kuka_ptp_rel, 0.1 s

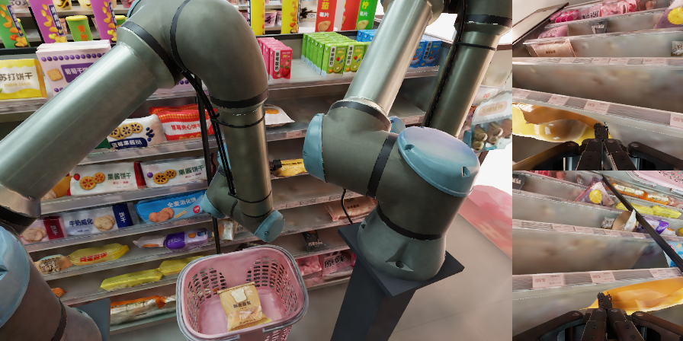R joints 35 -36 141 -202 -43 -56, 476 -403 -241, 64 36 -68, -20 93 31, 0. L joints 27 -26 108 -221 -76 -41, 488 -237 -242, 54 -54 -65, 40 84 -37, 0. Camera -254 84 343, 76 -28 -59, -35 -94 0

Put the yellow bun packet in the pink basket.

R: PTP_REL {A1 1.68, A2 2.63, A3 0.54, A4 -2.99, A5 -2.02, A6 2.40}
L: PTP_REL {A1 0.90, A2 0.80, A3 1.60, A4 -0.99, A5 -2.41, A6 -0.86}
L: GRIP(0.1)
